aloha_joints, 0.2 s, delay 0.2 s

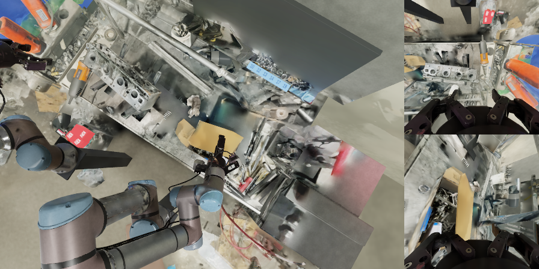R joints 41 -101 147 -157 -46 30, 473 -342 157, 69 25 -67, 64 23 74, 87. L joints 72 -127 113 -104 -81 -15, 371 339 421, 51 -1 -86, 1 100 -1, 88. Camera 362 -325 1170, 10 7 -99, 54 -84 0
[1.256, -2.224, 1.964, -1.809, -1.421, -0.263, 1.00, 0.713, -1.760, 2.558, -2.735, -0.801, 0.526, 1.00]

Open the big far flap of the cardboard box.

[1.256, -2.224, 1.964, -1.809, -1.421, -0.263, 1.00, 0.894, -1.672, 2.338, -2.753, -0.878, 0.745, 1.00]
